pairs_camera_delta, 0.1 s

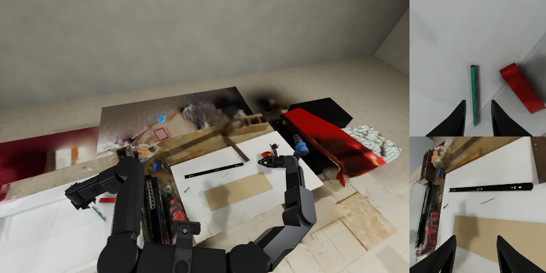R 344 158 1124, -75 13 65, 66 16 73, 44. L -618 370 1011, -1 66 75, 62 -59 52, 27. Camera 1210, 1 -64 -77

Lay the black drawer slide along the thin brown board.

R: position x=+7 y=+0 z=+0 rotation rx=-0.1 ry=+0.9 rz=+0.5 grip=+1 | L: position x=+12 y=-36 z=-11 rotation rx=+1.2 ry=+0.8 rz=+2.0 grip=+7
